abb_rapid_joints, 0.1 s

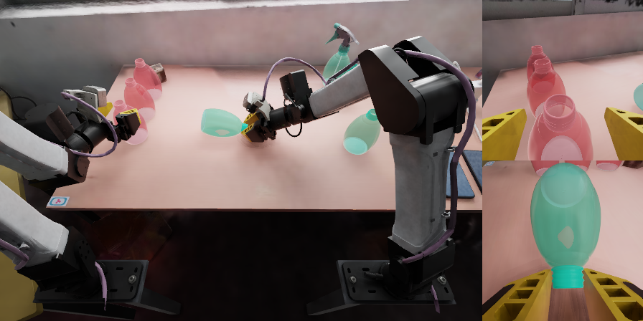R joints 22 126 72 6 -48 -41, 405 -11 27, 12 86 -50, 99 -14 1, 30. L joints 15 98 22 66 35 5, 393 320 117, 93 -34 -15, -34 -94 2, 79. Camera -87 -6 545, 59 1 -81, 0 -100 -1
T_ROB_R: MoveAbsJ [22.2,126.4,71.6,5.9,-48.4,-40.9], vmax, fine, tool0;
T_ROB_R: g_MoveTo 30.5;
T_ROB_L: MoveAbsJ [15.2,98.4,22.1,66.0,34.8,4.8], vmax, fine, tool0;
T_ROB_L: g_MoveTo 79.3;

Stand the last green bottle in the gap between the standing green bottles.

T_ROB_R: g_MoveTo 21.0;
T_ROB_L: MoveAbsJ [15.3,97.7,22.4,67.0,34.9,4.9], vmax, fine, tool0;
T_ROB_L: g_MoveTo 80.0;
